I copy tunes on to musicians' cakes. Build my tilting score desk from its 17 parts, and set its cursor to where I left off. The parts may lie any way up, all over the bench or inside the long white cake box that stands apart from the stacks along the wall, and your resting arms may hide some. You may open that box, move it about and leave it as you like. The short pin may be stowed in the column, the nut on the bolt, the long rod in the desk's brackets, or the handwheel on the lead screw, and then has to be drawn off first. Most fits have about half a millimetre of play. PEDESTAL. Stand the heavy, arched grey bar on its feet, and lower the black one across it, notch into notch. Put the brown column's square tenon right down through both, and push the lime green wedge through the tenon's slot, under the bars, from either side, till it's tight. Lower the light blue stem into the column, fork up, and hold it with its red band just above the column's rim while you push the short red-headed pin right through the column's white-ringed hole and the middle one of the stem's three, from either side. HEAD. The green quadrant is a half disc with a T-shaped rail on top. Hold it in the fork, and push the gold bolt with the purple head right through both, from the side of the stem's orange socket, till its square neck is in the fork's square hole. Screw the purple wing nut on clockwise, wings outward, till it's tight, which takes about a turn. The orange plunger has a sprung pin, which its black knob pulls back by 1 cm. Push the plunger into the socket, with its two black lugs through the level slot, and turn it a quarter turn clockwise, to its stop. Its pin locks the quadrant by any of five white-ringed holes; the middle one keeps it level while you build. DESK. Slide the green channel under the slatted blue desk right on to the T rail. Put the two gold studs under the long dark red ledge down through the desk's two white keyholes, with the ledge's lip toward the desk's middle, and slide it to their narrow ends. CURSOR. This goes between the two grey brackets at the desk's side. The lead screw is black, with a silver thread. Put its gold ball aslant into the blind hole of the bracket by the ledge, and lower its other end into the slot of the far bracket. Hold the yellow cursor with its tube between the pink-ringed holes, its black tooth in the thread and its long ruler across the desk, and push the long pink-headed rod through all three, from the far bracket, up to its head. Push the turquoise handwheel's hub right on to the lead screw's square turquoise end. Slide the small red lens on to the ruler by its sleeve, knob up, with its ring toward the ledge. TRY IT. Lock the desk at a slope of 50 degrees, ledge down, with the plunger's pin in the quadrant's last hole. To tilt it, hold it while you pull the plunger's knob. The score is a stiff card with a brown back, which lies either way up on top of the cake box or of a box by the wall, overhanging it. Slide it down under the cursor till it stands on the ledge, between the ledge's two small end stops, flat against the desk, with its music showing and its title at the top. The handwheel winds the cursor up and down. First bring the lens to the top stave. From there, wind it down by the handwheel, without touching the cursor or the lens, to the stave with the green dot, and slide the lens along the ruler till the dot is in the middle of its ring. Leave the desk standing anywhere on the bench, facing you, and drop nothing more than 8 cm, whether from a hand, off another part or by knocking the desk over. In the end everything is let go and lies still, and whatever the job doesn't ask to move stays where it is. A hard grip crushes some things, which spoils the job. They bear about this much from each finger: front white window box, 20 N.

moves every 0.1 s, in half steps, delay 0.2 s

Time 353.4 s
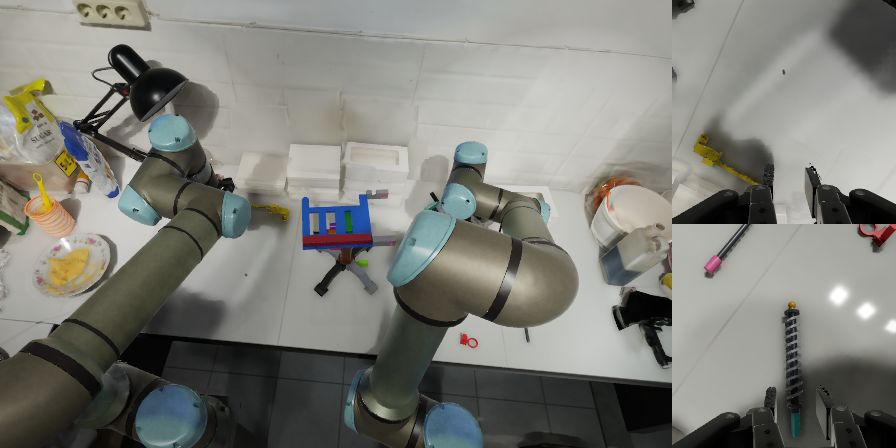C556 R593745395513597477413500450035 L428702399498598520408506460027

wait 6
R504508492
R509516484
R513522479
R511516483
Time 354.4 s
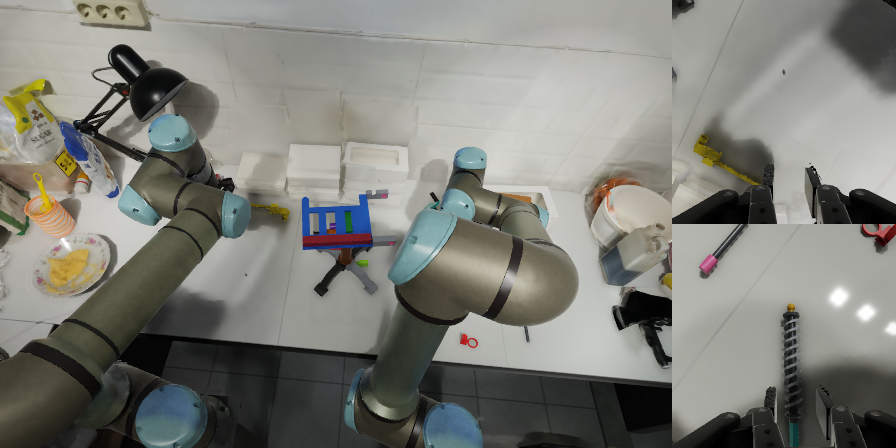C556 R594747394513596477413500450035 L428702399498598520408506460027

R511514483
R513516481
R515520479
R511514485
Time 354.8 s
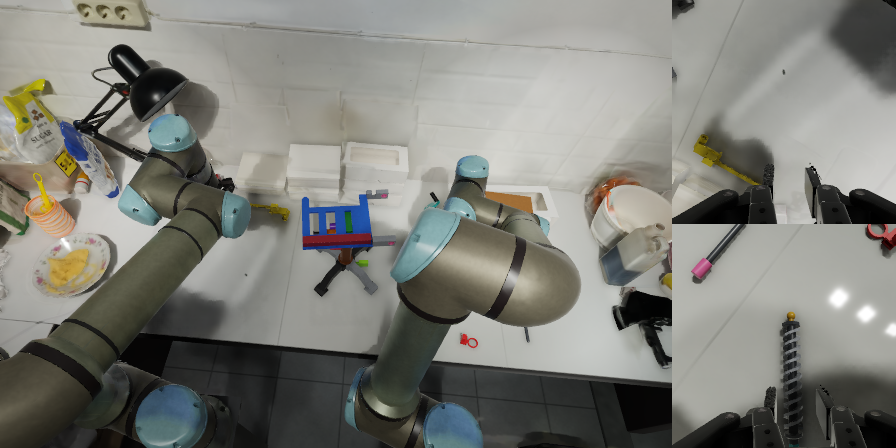C556 R596751390513596477413500450035 L428702399498598520408506460027

R507518490
R506524494
R506526494
R506522496
